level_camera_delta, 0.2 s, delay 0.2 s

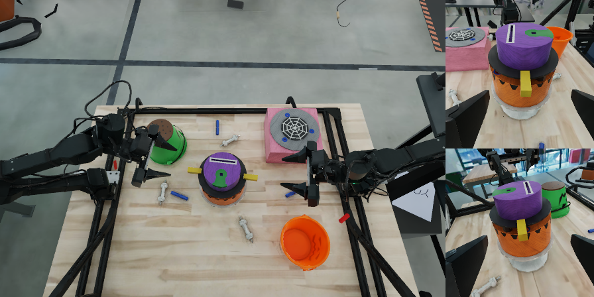R 171 667 246, -95 27 13, 18 15 97, 80. L -173 674 284, 91 40 -14, -14 -3 -99, 80. Camera 919, -2 90 44, 100 2 0

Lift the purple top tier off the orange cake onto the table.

R489496497504500491500 L507491505504503508500
